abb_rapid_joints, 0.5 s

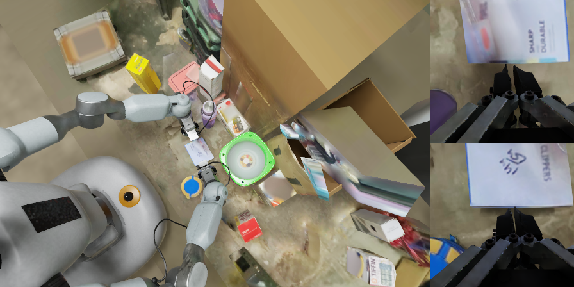R joints -24 64 -42 55 14 -11 -35, 456 -55 55, 12 52 -85, 97 -23 0, 4. L joints 15 -77 33 -32 14 -5 58, 493 83 57, -8 -35 -93, -98 20 0, 6. Camera 434 -171 1361, 10 13 -99, 81 -59 1
T_ROB_R: MoveAbsJ [-24.0,63.8,-42.4,54.7,14.4,-10.7,-35.3], vmax, fine, tool0;
T_ROB_R: g_MoveTo 3.9;
T_ROB_L: MoveAbsJ [15.5,-77.0,33.4,-32.2,14.4,-4.6,58.1], vmax, fine, tool0;
T_ROB_L: g_MoveTo 6.2;

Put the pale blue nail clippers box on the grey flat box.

T_ROB_R: MoveAbsJ [-23.8,64.4,-42.0,55.2,14.9,-10.0,-35.6], vmax, fine, tool0;
T_ROB_R: g_MoveTo 4.2;
T_ROB_L: MoveAbsJ [15.8,-77.4,33.1,-32.8,13.8,-5.3,58.1], vmax, fine, tool0;
T_ROB_L: g_MoveTo 6.0;
